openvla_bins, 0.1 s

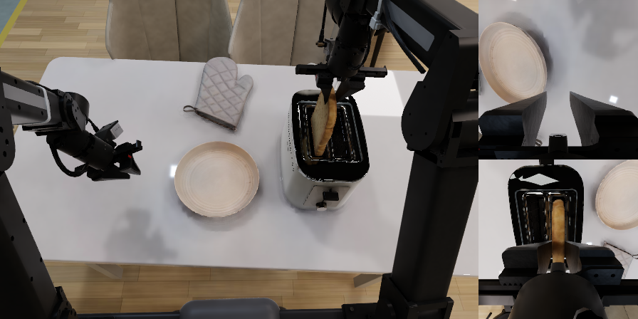R 192 -125 658, -2 54 84, -100 -4 0, 17. L -249 33 723, 40 42 81, -91 31 28, 30. Camera 791, 2 -50 -86

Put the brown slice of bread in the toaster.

128 133 135 126 128 128 43 128 128 128 128 128 128 91
